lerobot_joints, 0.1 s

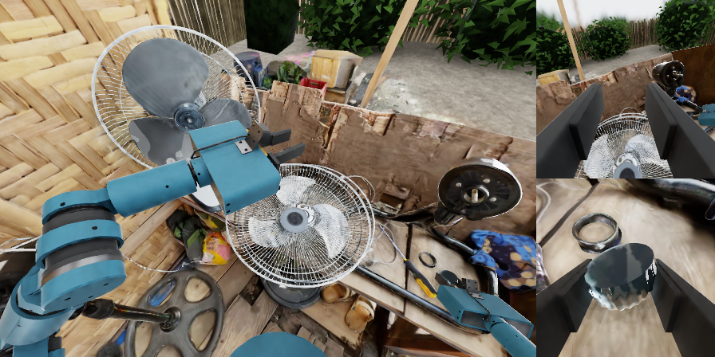R joints 94 -76 66 59 -39 -19 -112, 473 -508 26, 76 -7 -65, -9 -100 1, 41. L joints -105 -91 145 -121 2 49 -5, 531 12 518, 63 -77 -15, -78 -61 -13, 34. Camera 270 4 727, 64 14 -76, 13 -99 -7
{"right_j1.pos": 94.5, "right_j2.pos": -76.2, "right_j3.pos": 65.8, "right_j4.pos": 58.9, "right_j5.pos": -39.4, "right_j6.pos": -18.6, "right_j7.pos": -112.2, "right_grip.pos": 57, "left_j1.pos": -105.1, "left_j2.pos": -90.9, "left_j3.pos": 144.9, "left_j4.pos": -121.0, "left_j5.pos": 1.6, "left_j6.pos": 49.4, "left_j7.pos": -5.4, "left_grip.pos": 47}

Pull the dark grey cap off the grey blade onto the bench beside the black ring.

{"right_j1.pos": 94.5, "right_j2.pos": -76.2, "right_j3.pos": 65.8, "right_j4.pos": 58.9, "right_j5.pos": -39.4, "right_j6.pos": -18.6, "right_j7.pos": -112.2, "right_grip.pos": 52, "left_j1.pos": -105.1, "left_j2.pos": -90.9, "left_j3.pos": 144.9, "left_j4.pos": -121.0, "left_j5.pos": 1.6, "left_j6.pos": 49.4, "left_j7.pos": -5.4, "left_grip.pos": 47}
